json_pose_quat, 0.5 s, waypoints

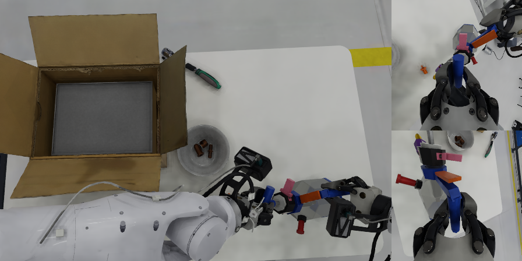R 352 -279 159, 43 63 -65, 89 -18 41, 16. L 328 -138 185, 15 -68 -72, -53 -67 52, 20. Camera 302 16 970, 24 -2 -97, -6 -100 0
{"right": {"position": [0.352, -0.279, 0.159], "rotation": [0.081, -0.650, -0.635, -0.409], "gripper": 0.016}, "left": {"position": [0.328, -0.138, 0.185], "rotation": [0.332, 0.897, -0.234, 0.171], "gripper": 0.020}}

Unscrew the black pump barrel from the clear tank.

{"right": {"gripper": 0.000}, "left": {"position": [0.338, -0.130, 0.181], "rotation": [0.321, 0.904, -0.222, 0.176], "gripper": 0.000}}
